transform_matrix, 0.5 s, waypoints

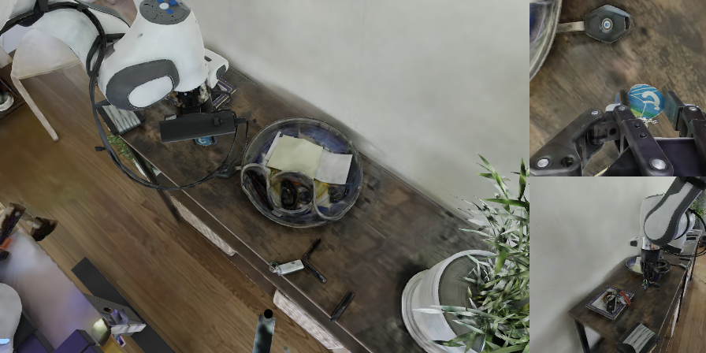R 549 -46 61, 2 1 -100, -78 63 -1, 37. Camera 307 -437 728, 35 29 -89, 65 -76 1
matrix: -0.631 -0.775 0.023 0.549 -0.775 0.631 0.007 -0.046 -0.020 -0.014 -1.000 0.061; gripper: 0.037

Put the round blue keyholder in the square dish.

matrix: -0.668 -0.744 0.000 0.591 -0.744 0.668 -0.001 0.022 0.001 0.000 -1.000 0.095; gripper: 0.000
